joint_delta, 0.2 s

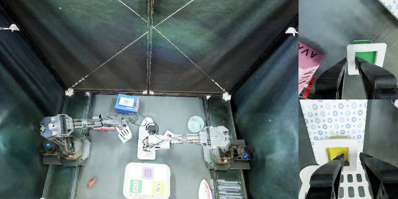R joints -1 21 -1 -2 70 91, 6 -27 85, 3 -2 -100, -2 -100 2, 24. L joints 19 3 28 1 56 -21, 107 159 72, 2 -2 -100, -78 -62 0, 14. Camera -220 6 1255, 43 -1 -90, 2 -100 2

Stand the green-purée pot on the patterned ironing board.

R500500500500500500501 L501478476497544503486
